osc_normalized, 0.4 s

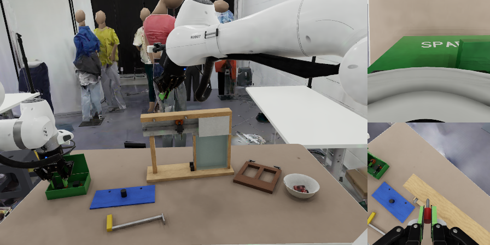R 569 48 358, 40 38 -83, 68 -73 -1, 14. L 515 474 37, 8 2 -100, 16 -99 0, 36. Camera -268 -27 581, 93 1 -37, -1 -100 -4

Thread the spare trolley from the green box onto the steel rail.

[0.000, 0.000, 0.000, 0.000, 0.000, 0.000, 1.00, 0.001, -0.001, -0.033, 0.000, 0.000, 0.000, 0.19]
